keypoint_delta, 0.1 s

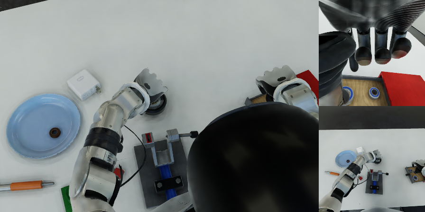R 254 653 400, 8 100 0, 13 -1 -99, 32, tips -6 -68 136, -7 -114 134, 5 -76 88, 19 -80 85, 30 -85 75. L -25 691 417, -16 98 12, 64 1 77, 69, tips -10 57 138, -10 141 132, 7 79 84, 22 81 85, 36 82 77. Camera 714, 0 86 50, 100 0 0

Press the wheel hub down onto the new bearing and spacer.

R500500500499500504500500495t500500500i500500500l500500500 L500503500487500484512500514t500500500i500500500r500500500
